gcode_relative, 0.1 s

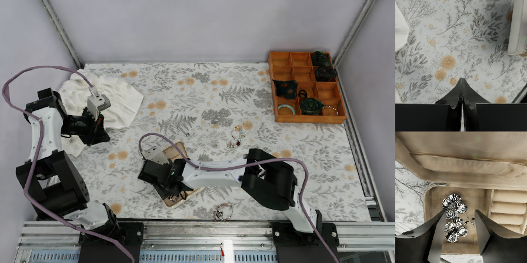R 158 130 30, 40 28 -87, 61 -79 3, 41. L 277 326 167, 35 -62 -70, -75 -63 19, 0. Camera -180 10 971, 51 2 -86, 1 -100 -2

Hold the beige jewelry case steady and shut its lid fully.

T1 G91 G1 X-0.8 Y0.2 Z10.3 A0.6 B-0.2 C0.0 S40.2
